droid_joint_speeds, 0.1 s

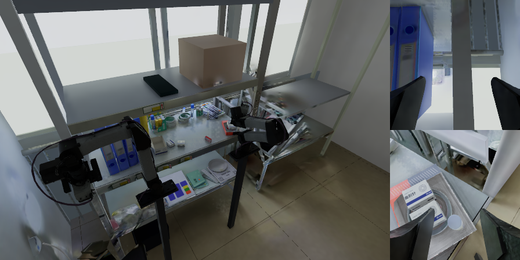R joints -3 32 8 -9 47 31, 193 -433 92, 54 -76 -36, -83 -54 -10, 62. L joints 90 93 90 -86 29 -89, 112 597 233, 48 2 -87, 1 100 2, 87. Camera -678 503 901, 69 -43 -58, -53 -85 0

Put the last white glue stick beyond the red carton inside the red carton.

[0.31, -0.13, 0.38, -0.40, 0.31, -0.33, 0.28, 0.00, 0.00, 0.00, 0.00, 0.00, 0.00, 0.00]
